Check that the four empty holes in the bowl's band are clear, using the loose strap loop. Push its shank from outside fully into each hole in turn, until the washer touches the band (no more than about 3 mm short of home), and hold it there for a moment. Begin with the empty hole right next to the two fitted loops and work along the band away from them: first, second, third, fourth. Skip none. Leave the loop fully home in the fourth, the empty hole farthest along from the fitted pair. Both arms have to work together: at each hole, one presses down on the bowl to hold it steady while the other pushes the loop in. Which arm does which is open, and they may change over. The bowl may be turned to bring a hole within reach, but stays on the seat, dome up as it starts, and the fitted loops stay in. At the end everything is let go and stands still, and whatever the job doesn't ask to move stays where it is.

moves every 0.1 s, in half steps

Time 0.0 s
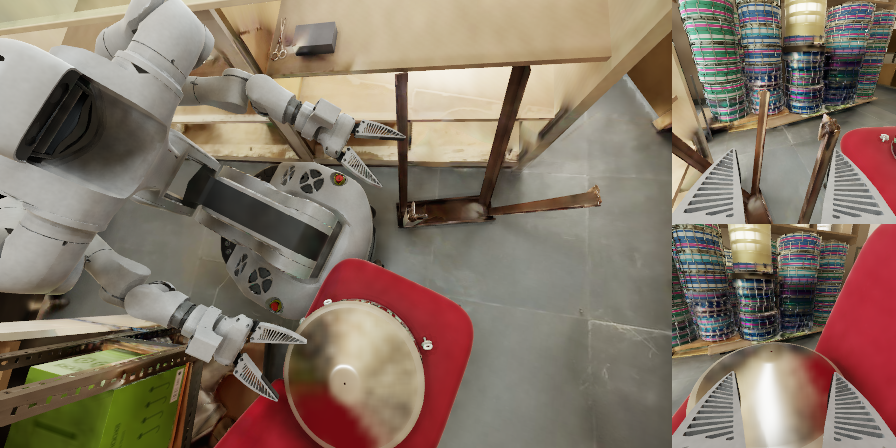C572 R440655202583533456453500412119e306612297 L501657321584534459456501410119e347611381

R508500498500500500479 L503492485
R516500496500500500478 L506482468500504500500
R534498492500494500468 L511466443502506499494e543546545
R547496487500488500480 L517458422504508498494e565572548
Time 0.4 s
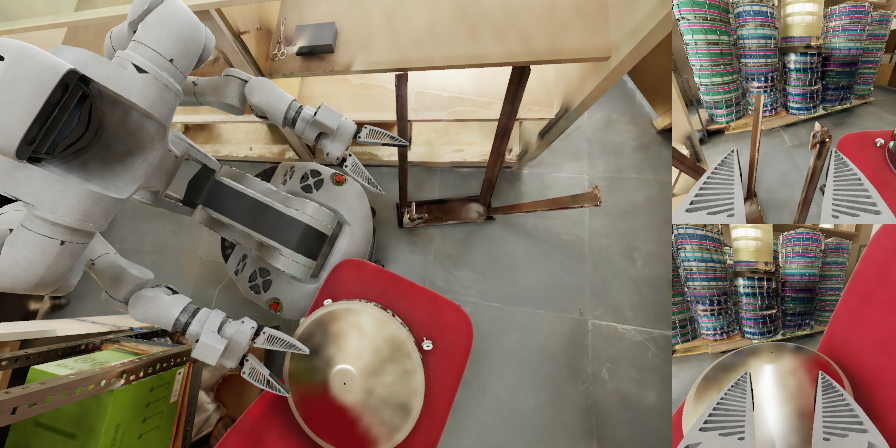C572 R444656200584534458455500411078e308618293 L503653313583535457454501411114e353618383

R556492487500482500469 L520450398506512495494
R559490488501476502480 L528444387508514494500
R552492492501478502469 L534442382511516490494
R542492494500482500480 L539442382513516487496
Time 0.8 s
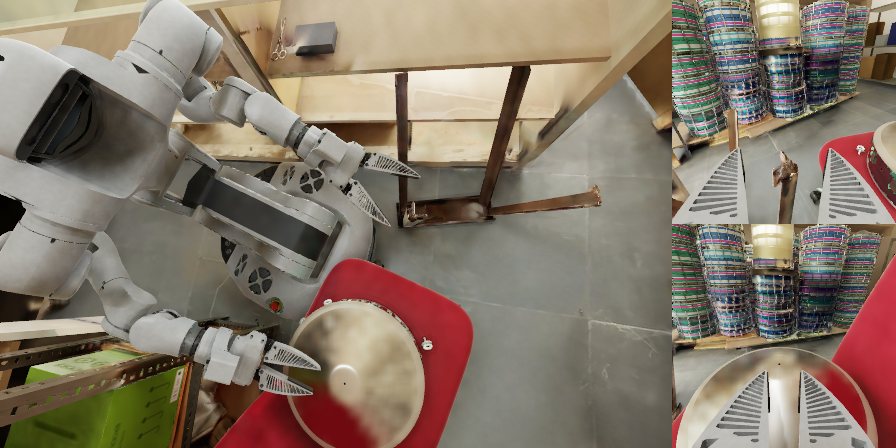C572 R453655198588536470468499405034e314634280 L506645290579536451445508417107e380643381

R529498494500486500470e514538439 L542446380520516483494
R522500495500490500481e508526449 L545450381527518477500
R513502500501494502492 L551452380535522471494
R505500502 L548460374541526470500e636508361
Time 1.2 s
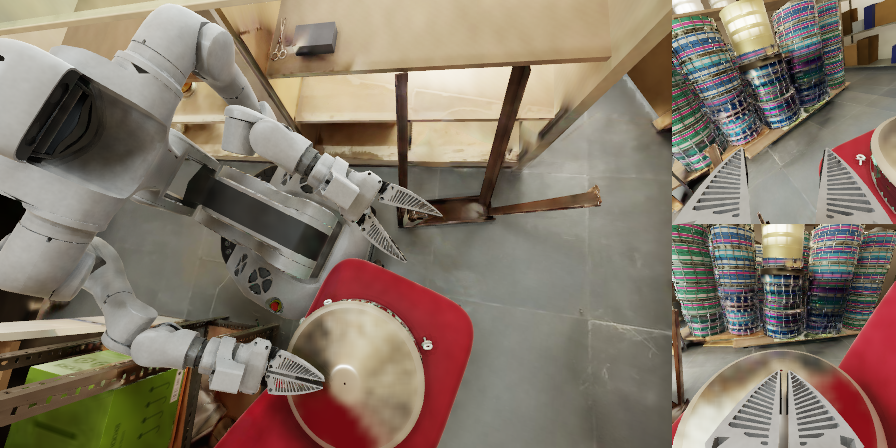C572 R457655197590536475473499404007e316639272 L514638269579535449439530427099e419657363

L540476367551530467495e633492383
R502498504 L539480357561536462500e636480402
R502498504 L539484370564536458495e616474432
R502498504 L536494394561534460500e585476459
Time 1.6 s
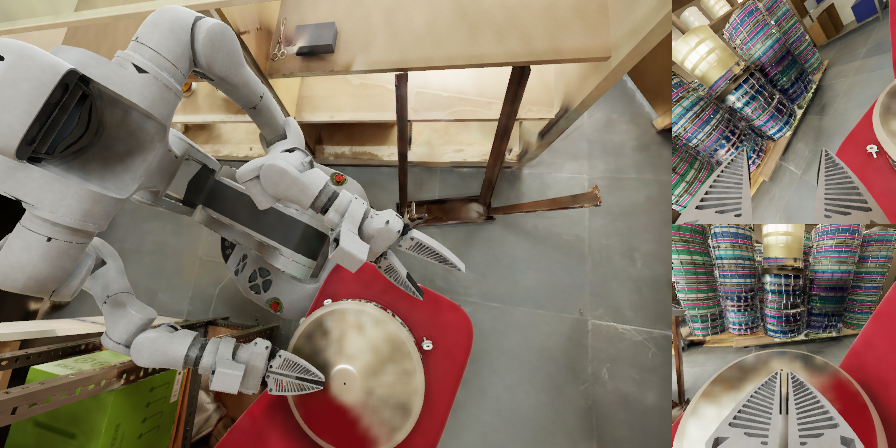C572 R457655197590537475474499404007e316640272 L520636246575537446438567459092e439655349

L531502424553530464494
L529506443550528466500
L527510452550528466495e562474507
Re490494494 L526512458550528466500e556474508
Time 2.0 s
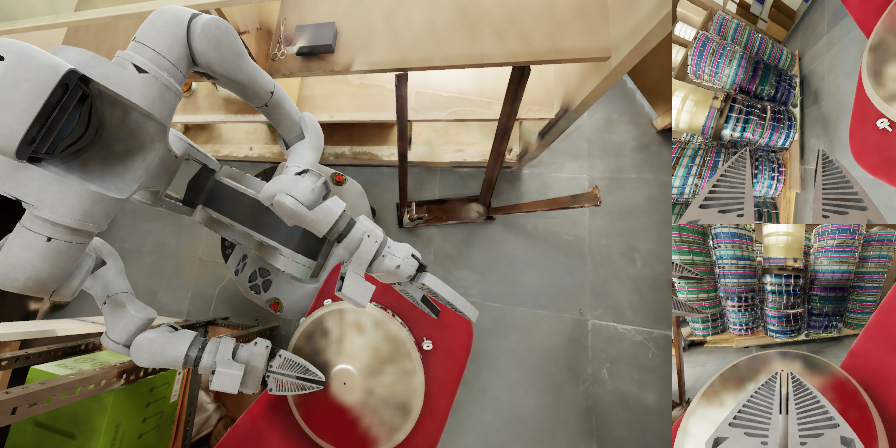C572 R457655197590536476474500403007e316640272 L524639233573539444452588499085e453650348

Re489494492 L526516462550528466494
L525518465550528466500
L522520469551528467495
L524518472551530467500
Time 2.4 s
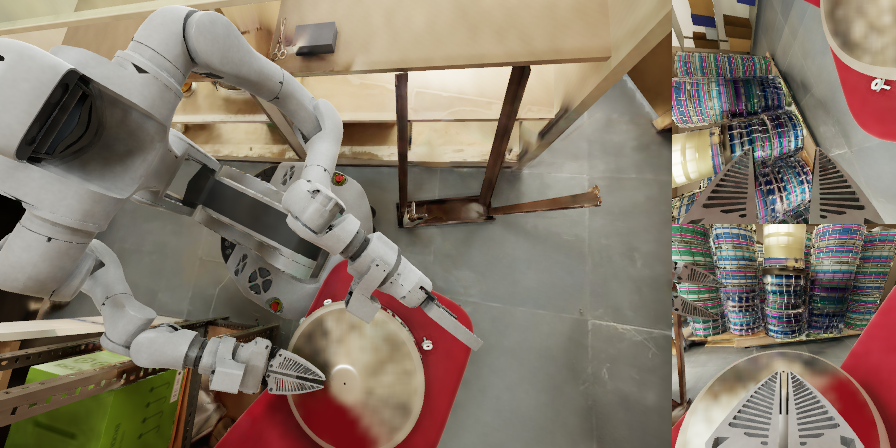C572 R457655197590536476474500403007e316639271 L528644226570543443477589538078e465642351

L523518475548530467494e554456513
L524520477548530467500e548456511
L517524476549532468495
L521520480548534467500
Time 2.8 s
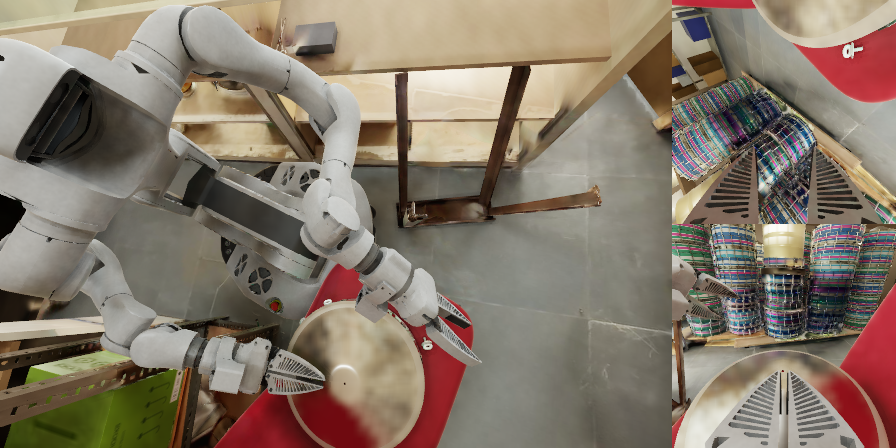C572 R457655197590536476474500403007e315639270 L531650221567547443508573568070e476632352

L525518483548534467494
Re489494492 L525518483546534468500
Re489492492 L522516482545536468495
L521516485545536468500
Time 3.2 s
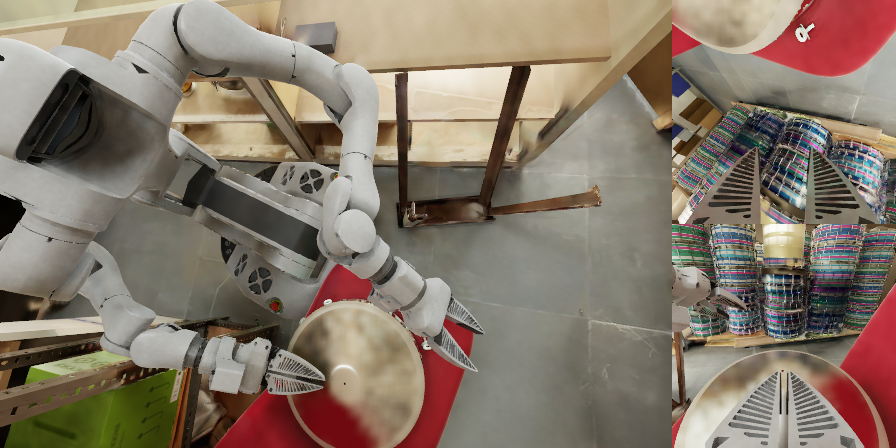C572 R457655197590536476474500403007e314639269 L534655218563551442540542581063e485620352

L522516486545536468494
L521516485545538468500
L520516487543540469495
L520514487541540470500
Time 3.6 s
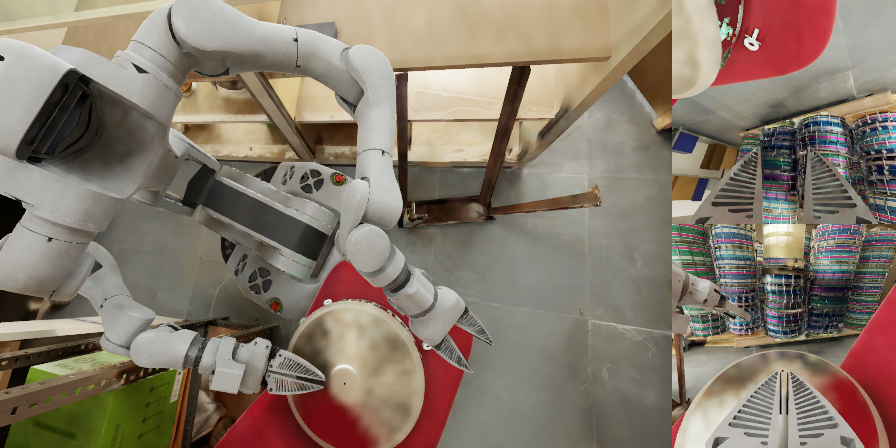C572 R457655197590536476474500403007e314639269 L536661215558557442568506573056e492607349

L523514488540540468494
L520512487540542468500
Re490494494 L519512488538542469494
Re489492492 L518512486538542469500
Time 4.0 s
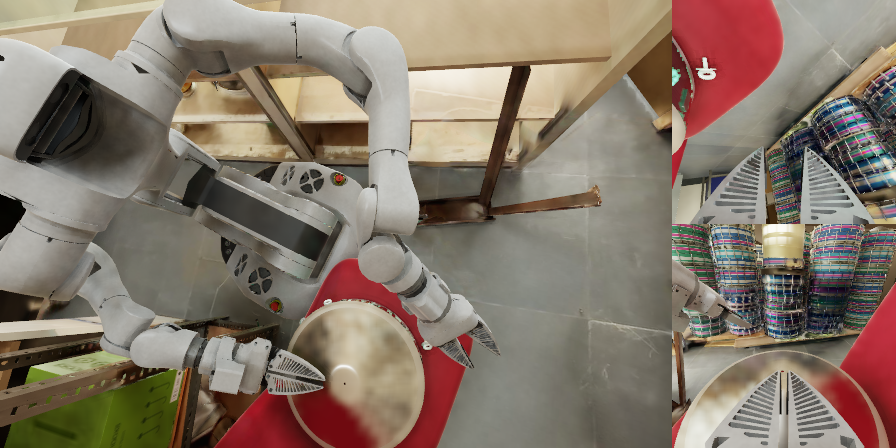C572 R457655197590536476474500403007e314638269 L540666214553561441584472547047e495594344

L516514487537544472495
L515510486536544473500
L518508486535546471495
L515508486534548469500
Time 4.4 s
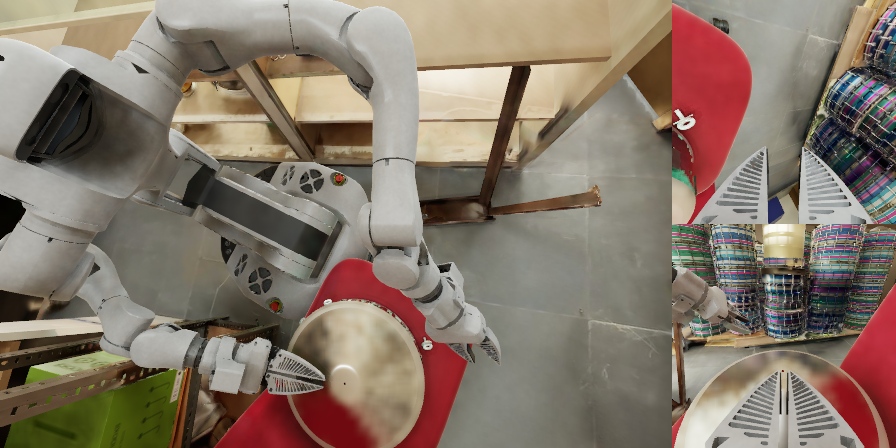C572 R457655197590536476474500403007e313638268 L543672212546567442585447507041e496581337

L517504485530548471494
L514502479528548472500
L512500480524542477495
L508498480520538481500
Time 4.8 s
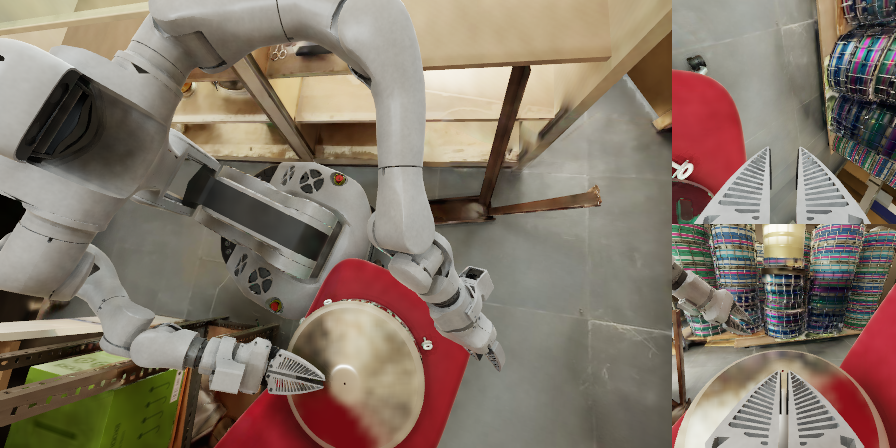C572 R457655197590536476474500403007e313638268 L546675210540571442570435469034e495571331

Re489492492 L506498486514528484495
Re489492492 L504498489512522487500
L498500492506512495500
L500498496
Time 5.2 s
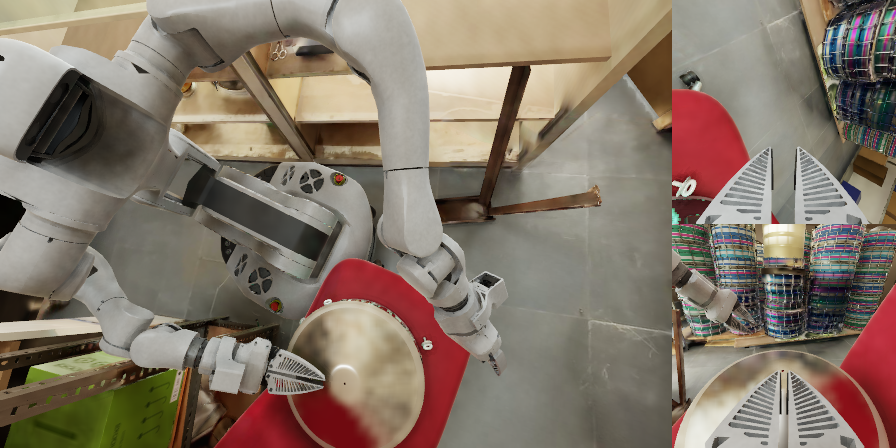C572 R457655197590537476474500403007e312637267 L547674209538572442561433457029e493568328

hold
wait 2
L480514497504504504500e497496490
L436550497513512513500e486488464
L386586502526520525500e467476431
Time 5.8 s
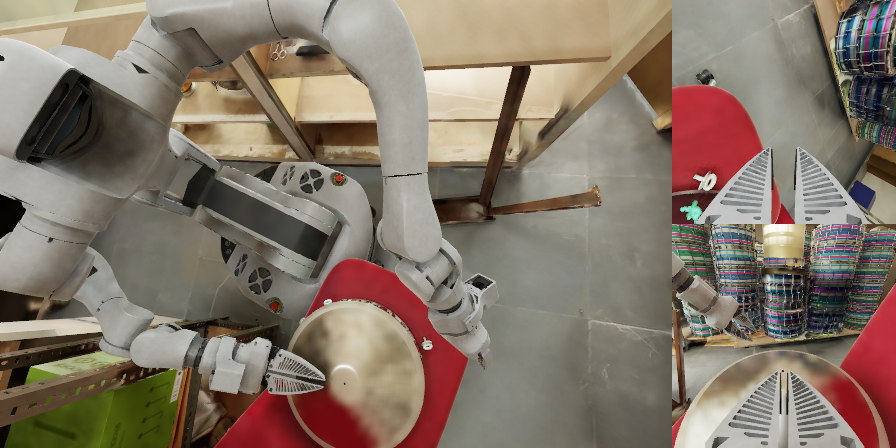C572 R457655197590536476474500403007e312637267 L539683210529579446563442449029e491567323

L366586510535526529500e448466407
L373558515538528526500e430458394
L404518518537526519500e416458397
L437476509530526511500e410464407
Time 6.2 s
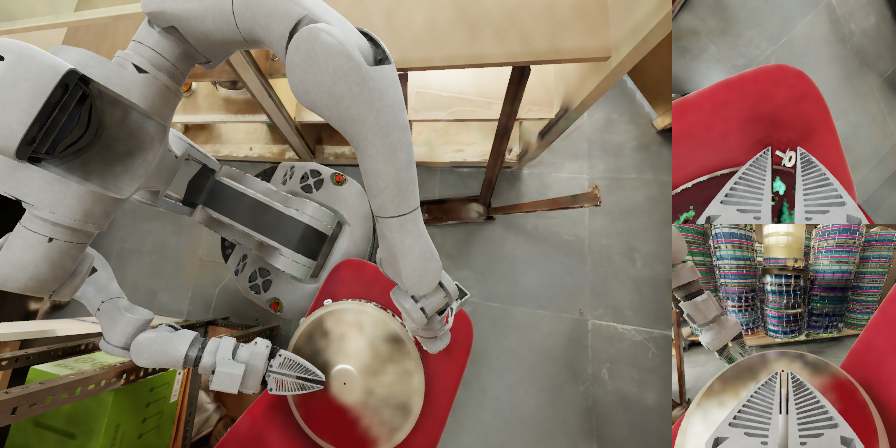C572 R457655197590536476474500403007e312637267 L516696218505595468562472427029e479560305

L466448495521524503500e415470424
L482438482514520497500e430478446
L490452480507512496500e454488467
L495476487502506499500e479494486
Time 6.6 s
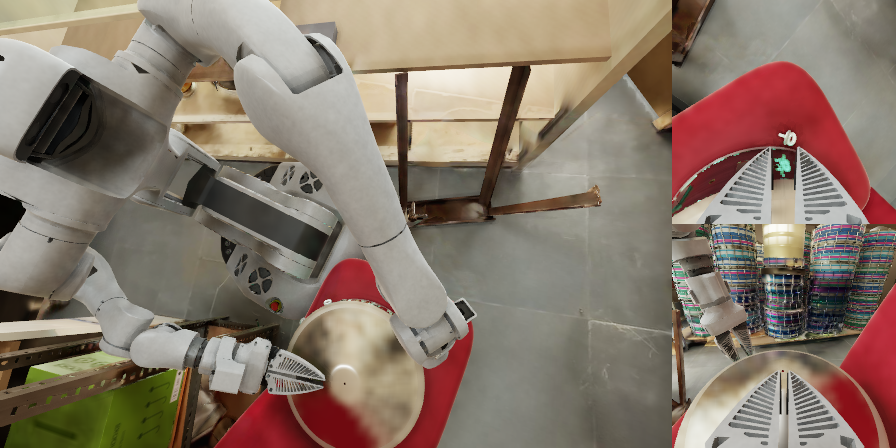C572 R457655197590536476474500403007e312637267 L513687216502597477553479418029e467556295

L497494495
hold
L496502500
L496502500
L496502500
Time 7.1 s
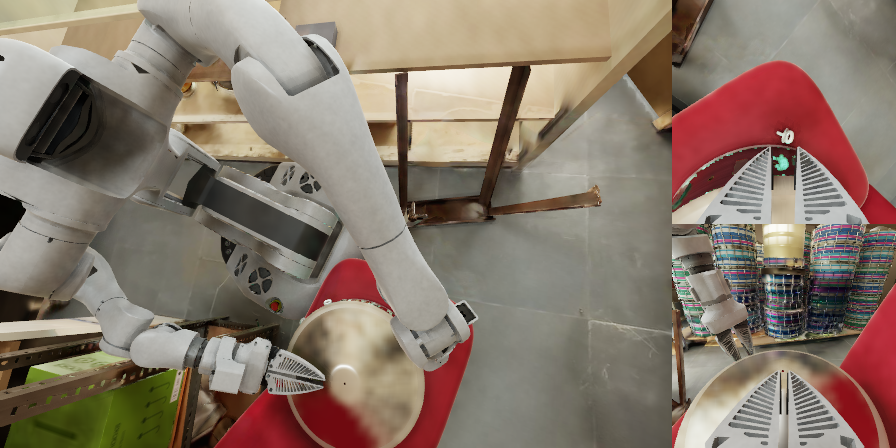C572 R457655197590536476474500403007e312637267 L513686216502597476553479418029e466557294

hold
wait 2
L502512499501502497500
L506522495501504497500
L511534490502506495500
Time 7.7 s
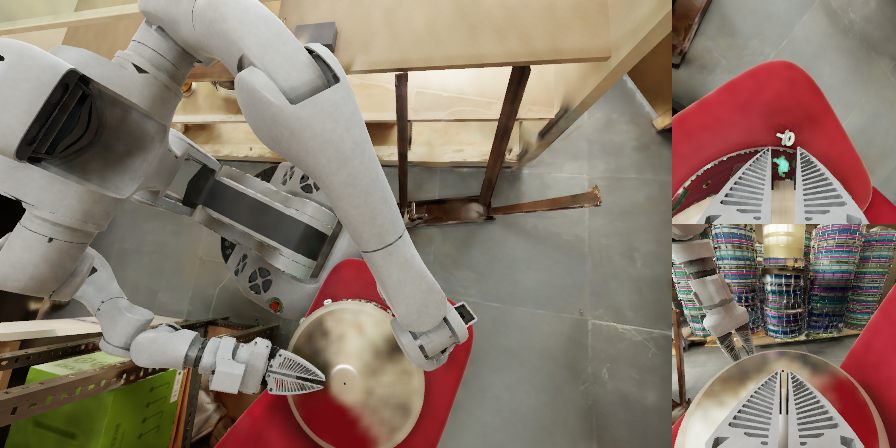C572 R457655197590536476474500403007e312637267 L514689215503597477551479417029e466559293

L511538490502506495500
L503530492501506497500e509530500
L502526495e513524504
L506524499
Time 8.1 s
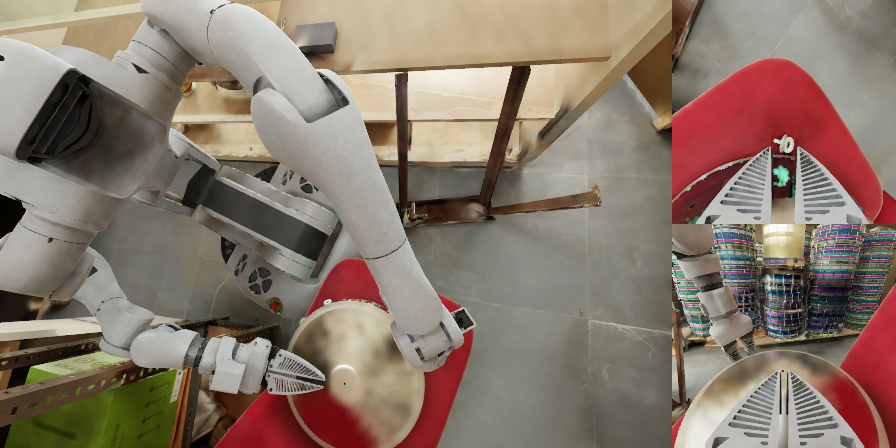C572 R457655197590536476474500403007e312637267 L515695214504597478548478415029e467566292

L508522498501498497500
L504512496
L503510496
L506508499e512512505
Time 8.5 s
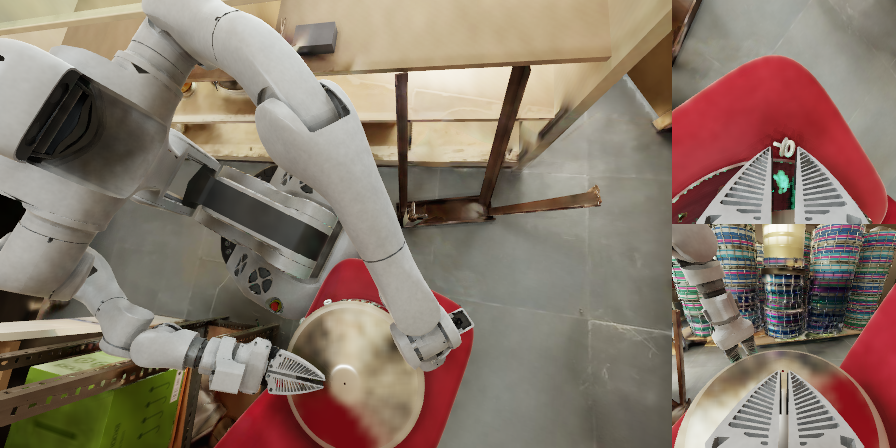C572 R457655197590536476474500403007e312637267 L515698213505597478548478415029e467569292

L506510499e513512507
L507512501
L507510501
L505508497
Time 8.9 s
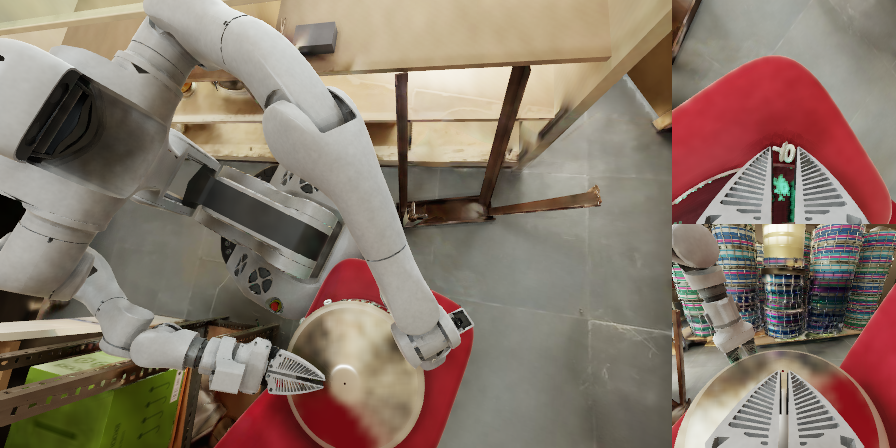C572 R457655197590536476474500403007e312637267 L515700213505597478548478415029e468571292

L503504496
hold
hold
hold
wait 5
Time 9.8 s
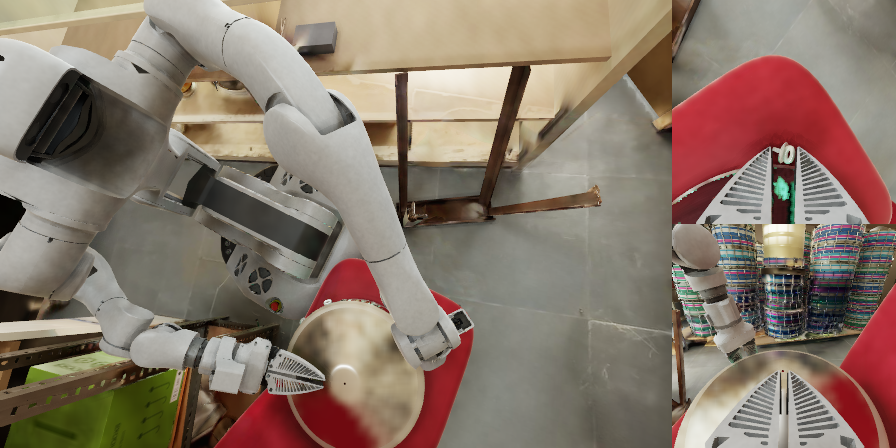C572 R457655197590536476474500403007e312637267 L515700213505597478548478415029e468572292

L502500499500500500481
L503500501500500500481
L498502501500500500489
L498500501500500500489
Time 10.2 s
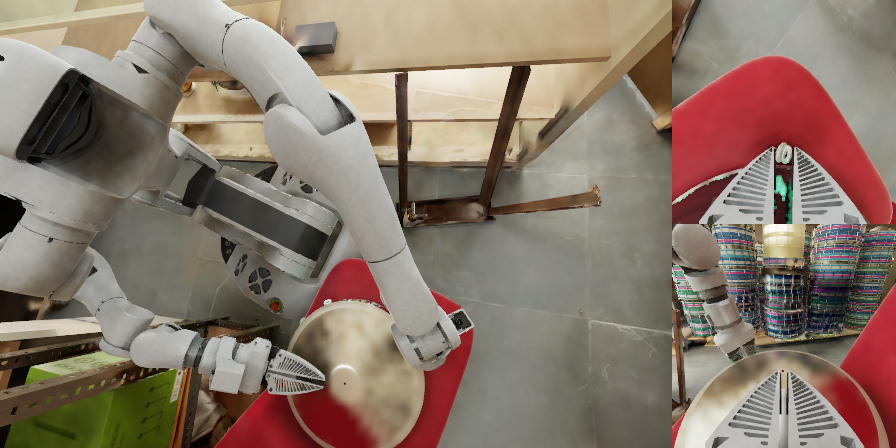C572 R457655197590536476474500403007e312637267 L515700213505597478548478415022e467572292

L500500500500500500489
hold
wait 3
L501494502
L501490502
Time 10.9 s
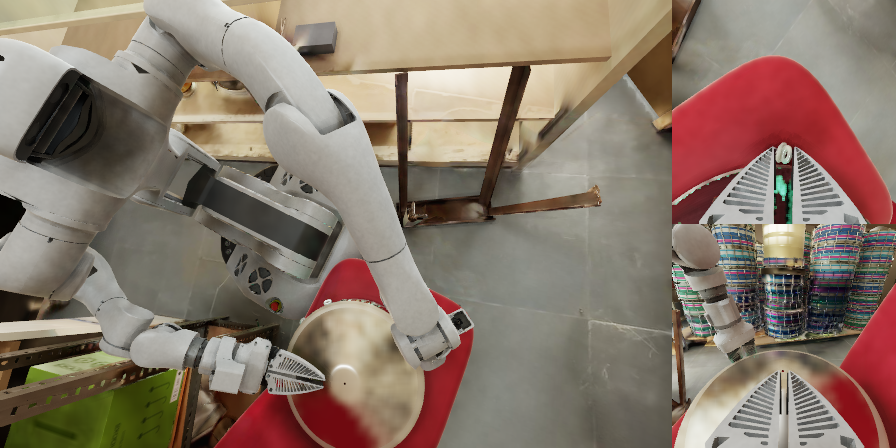C572 R457655197590536476474500403007e312637267 L515700213505597478548478415022e468571292

L509484504498508492490
L515480508498516483490
L531486516500526469490
L540492518500534460490e505448513
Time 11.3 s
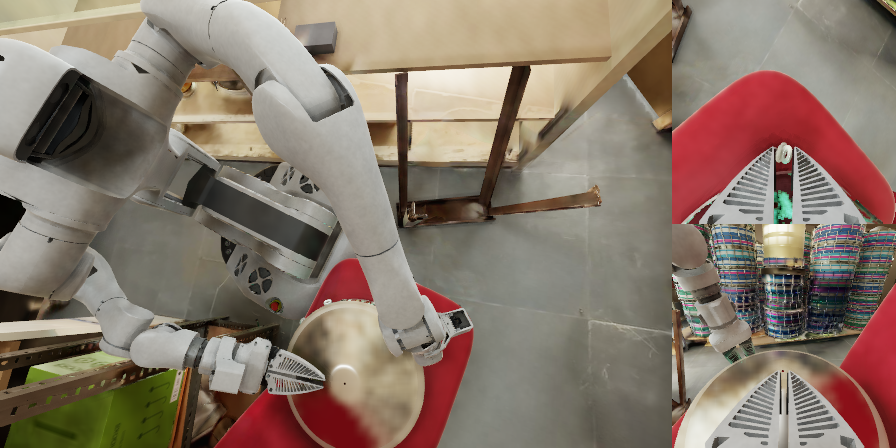C572 R457655197590536476474500403007e312637267 L519698215517596476531472409022e468563294

L532498515500532464490e504464512
L524502512500522473490
L521506510502514481490
L513508503501510488490
